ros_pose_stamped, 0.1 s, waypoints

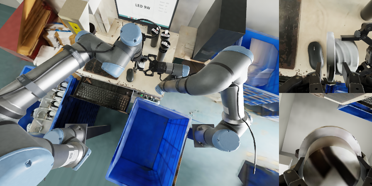R 477 -3 187, 17 99 0, -92 16 -35, 80. L 464 23 248, 24 -3 -97, -17 -98 -1, 36. Camera 102 0 868, 24 0 -97, 0 -100 0
right_pose: {position: {x: 0.4768, y: -0.0025, z: 0.1870}, orientation: {x: -0.545, y: 0.453, z: 0.352, w: 0.611}}
right_gripper: {position: 0.0796}
left_pose: {position: {x: 0.4641, y: 0.0225, z: 0.2478}, orientation: {x: 0.989, y: -0.087, z: 0.120, w: 0.003}}
left_gripper: {position: 0.0362}

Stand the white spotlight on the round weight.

right_pose: {position: {x: 0.4760, y: -0.0024, z: 0.1878}, orientation: {x: -0.544, y: 0.453, z: 0.352, w: 0.612}}
right_gripper: {position: 0.0395}
left_pose: {position: {x: 0.4651, y: 0.0224, z: 0.2450}, orientation: {x: 0.989, y: -0.087, z: 0.119, w: 0.003}}
left_gripper: {position: 0.0366}
